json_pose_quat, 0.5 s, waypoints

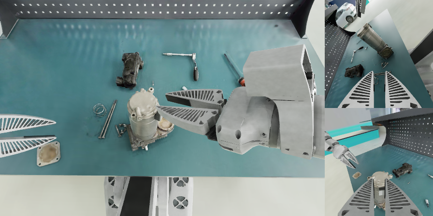R 406 -96 261, 39 78 -49, 84 -52 -16, 29. L 377 196 169, 36 -70 -62, -84 5 -54, 29. Camera 255 -89 546, 44 1 -90, 2 -100 0
{"right": {"position": [0.406, -0.096, 0.261], "rotation": [0.304, -0.774, -0.385, -0.400], "gripper": 0.029}, "left": {"position": [0.377, 0.196, 0.169], "rotation": [0.072, 0.538, -0.722, 0.430], "gripper": 0.029}}

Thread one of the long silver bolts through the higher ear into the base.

{"right": {"position": [0.407, -0.097, 0.261], "rotation": [0.304, -0.775, -0.383, -0.401]}, "left": {"position": [0.381, 0.178, 0.147], "rotation": [0.055, 0.381, -0.862, 0.330], "gripper": 0.030}}
